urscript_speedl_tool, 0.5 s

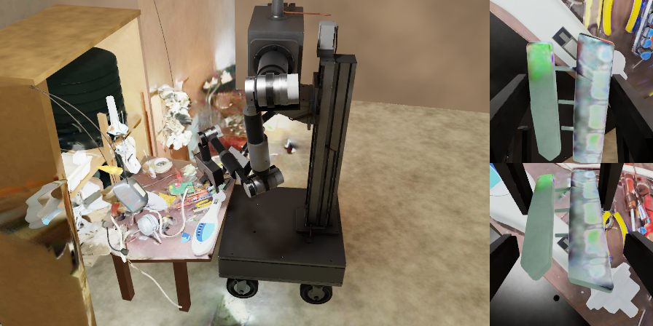R -104 1186 1568, -59 70 -40, -57 0 82, 58. L -135 1188 1542, 13 98 16, -57 -6 82, 41. Base. Camera 1319, 0 56 83, 100 0 0

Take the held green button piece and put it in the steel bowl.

speedl(in_tool([-0.001, 0.000, 0.003, 0.00, 0.00, 0.00]), a=5) # right
rq_move(93) # right
speedl(in_tool([0.000, 0.000, 0.000, 0.00, 0.00, 0.00]), a=5) # left
rq_move(140) # left
set_base([0.000, 0.000, 0.000])
